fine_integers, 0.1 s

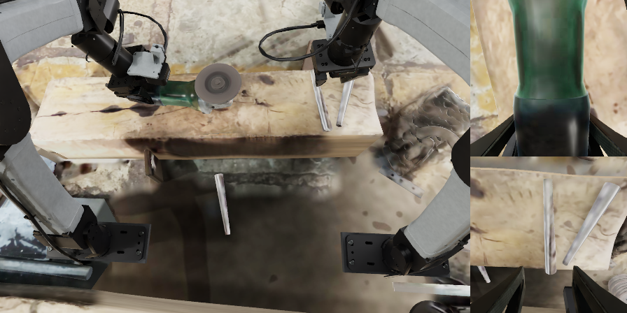R 344 -165 258, 2 -3 -100, 14 -99 3, 49. L 349 230 183, -7 -40 -91, -99 14 1, 58. Camera 14 9 787, 28 3 -96, 4 -100 -2
34359,-16504,25755,31032,2166,205,4901,34927,22982,18350,18307,-21111,3733,5823

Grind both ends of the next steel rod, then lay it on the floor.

34783,-16565,24789,31320,2478,-23,5030,34954,22990,18323,18307,-21114,3736,1712
